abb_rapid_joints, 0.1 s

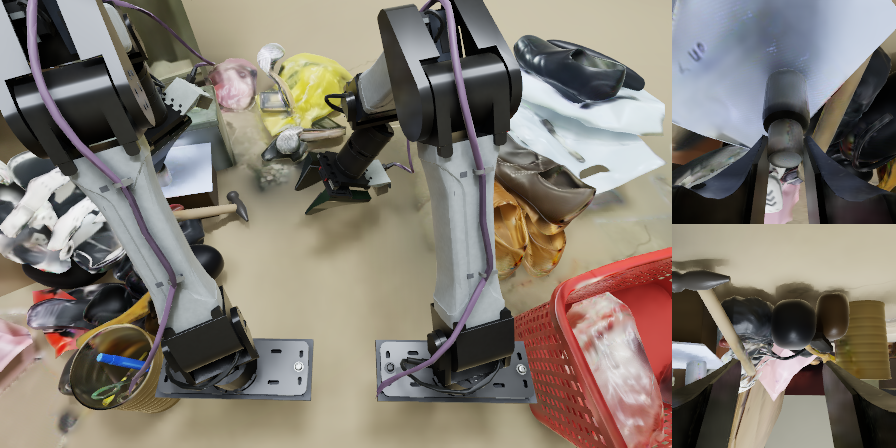R joints 16 130 75 -39 -34 83, 315 70 141, -21 51 -83, -93 -37 1, 56. L joints 25 124 92 -52 -2 62, 360 356 195, 7 7 -100, -61 -79 -10, 23. Camera -85 3 743, 49 2 -87, 1 -100 -1
T_ROB_R: MoveAbsJ [16.1,130.4,75.4,-38.9,-33.5,83.5], vmax, fine, tool0;
T_ROB_R: g_MoveTo 56.1;
T_ROB_L: MoveAbsJ [24.8,124.4,91.8,-52.1,-2.2,62.2], vmax, fine, tool0;
T_ROB_L: g_MoveTo 22.6;

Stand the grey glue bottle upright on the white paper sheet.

T_ROB_L: MoveAbsJ [25.1,124.6,91.5,-48.5,-1.8,63.4], vmax, fine, tool0;
T_ROB_L: g_MoveTo 12.2;
